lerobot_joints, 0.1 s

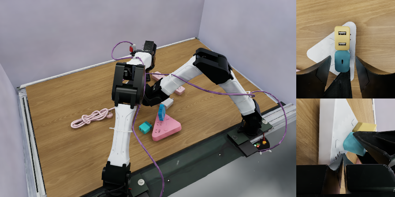R joints 52 130 83 9 43 -37, 422 33 44, 88 3 -48, 45 -38 81, 0. L joints -40 134 114 -41 -29 -22, 464 25 68, 62 11 -78, -9 -97 -21, 51. Camera -342 371 837, 62 -33 -71, -46 -89 1
{"right_j1.pos": 52.4, "right_j2.pos": 129.5, "right_j3.pos": 82.6, "right_j4.pos": 8.8, "right_j5.pos": 43.5, "right_j6.pos": -37.3, "right_grip.pos": 0, "left_j1.pos": -39.8, "left_j2.pos": 133.8, "left_j3.pos": 114.0, "left_j4.pos": -40.7, "left_j5.pos": -29.2, "left_j6.pos": -21.7, "left_grip.pos": 62}

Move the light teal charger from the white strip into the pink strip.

{"right_j1.pos": 52.4, "right_j2.pos": 129.7, "right_j3.pos": 82.2, "right_j4.pos": 8.1, "right_j5.pos": 42.2, "right_j6.pos": -37.4, "right_grip.pos": 0, "left_j1.pos": -39.9, "left_j2.pos": 133.6, "left_j3.pos": 113.9, "left_j4.pos": -40.9, "left_j5.pos": -29.2, "left_j6.pos": -21.8, "left_grip.pos": 62}
